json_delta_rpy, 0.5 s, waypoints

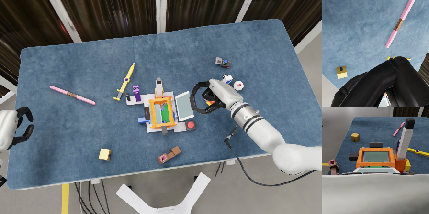R 380 -136 145, 0 90 -43, 100 0 0, 43, tips -20 93 115, -35 128 136, -30 86 77, -42 86 60, -61 81 54. L 369 359 179, 31 -46 -83, 92 -9 39, 9, tips 7 96 104, 32 108 137, 31 83 84, 45 84 67, 61 81 58. Camera 147 10 760, 35 -5 -93, -14 -99 0

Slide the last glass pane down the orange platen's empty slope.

{"right": {"position": {"x": -0.9, "y": 8.2, "z": -10.0}, "rotation": {"roll": 0.6, "pitch": 0.0, "yaw": -0.4}, "grip": 0.00, "thumb": {"thumb_x": 0.0, "thumb_y": -0.1, "thumb_z": 0.1}, "index": {"index_x": 0.0, "index_y": -0.1, "index_z": 0.0}, "ring": {"ring_x": 0.1, "ring_y": 0.0, "ring_z": -0.1}}, "left": {"position": {"x": 0.4, "y": 0.0, "z": 0.3}, "rotation": {"roll": 0.1, "pitch": -0.2, "yaw": 0.0}, "grip": 0.15, "thumb": {"thumb_x": -0.1, "thumb_y": 0.1, "thumb_z": -0.4}, "index": {"index_x": -0.1, "index_y": -0.6, "index_z": -0.3}}}
